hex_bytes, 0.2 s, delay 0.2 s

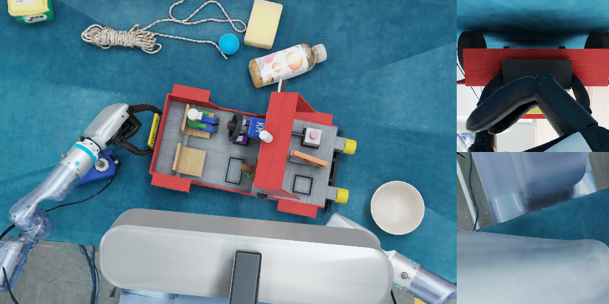R 205 1024 -15, -27 93 -27, -90 -14 41, 33, tips -32 98 113, -52 122 134, -53 87 95, -55 85 65, -70 83 53. L -169 1039 219, 95 26 -19, 20 0 98, 80, tips 28 86 133, 44 150 141, 38 76 82, 48 74 63, 62 70 51. Camera 1112, 0 99 17, 100 0 0

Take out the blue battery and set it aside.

7E97E28A67D58167EEFFF800800800800800800800800800800800800800800800800800800800800800A13800800800800800800800800800800800800800800800
